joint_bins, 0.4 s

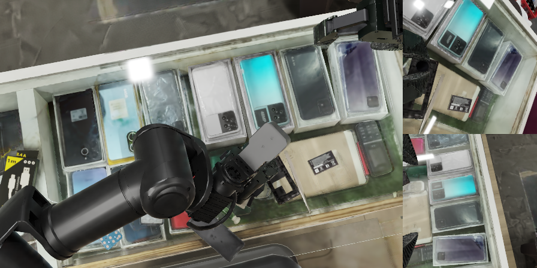R joints -64 -63 57 -82 -164 64 -75, 454 -305 189, 10 22 -97, -17 -96 -24, 95. L joints -42 16 -68 -110 78 67 44, 319 -155 48, 29 -49 -82, -86 -51 -1, 17. Camera 156 3 1054, 22 -5 -97, -20 -98 0

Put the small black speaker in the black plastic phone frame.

128 128 128 128 128 128 128 255 125 129 119 134 121 118 120 18
